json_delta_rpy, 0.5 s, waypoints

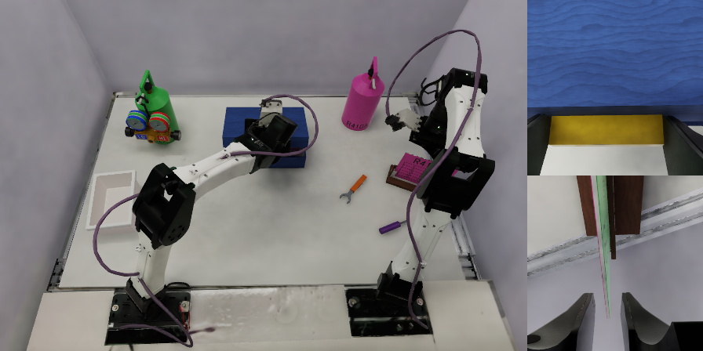R 363 -476 169, -3 -4 -100, 90 -43 -1, 18. L 433 -2 134, 82 1 -58, -3 -100 -6, 71. Camera -173 20 939, 52 -1 -85, -2 -100 0

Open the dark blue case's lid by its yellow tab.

{"right": {"position": {"x": 0.0, "y": 0.1, "z": 0.0}, "grip": 0.20}, "left": {"position": {"x": 41.2, "y": -2.3, "z": 73.4}, "rotation": {"roll": -3.8, "pitch": -12.6, "yaw": 1.5}, "grip": 0.71}}
